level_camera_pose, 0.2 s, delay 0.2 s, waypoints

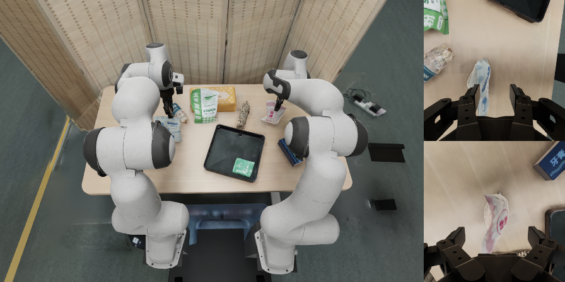R 363 1024 767, 0 100 -1, -37 -1 -93, 85. L -182 951 657, 7 97 -25, 5 -25 -97, 40. Camera 1190, 1 88 47, 100 -1 0
R591756442500600499463499407085 L455738414507597475505475403040

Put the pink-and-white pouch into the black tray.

R591763444500600500463500407085 L449740418501598478501478402040
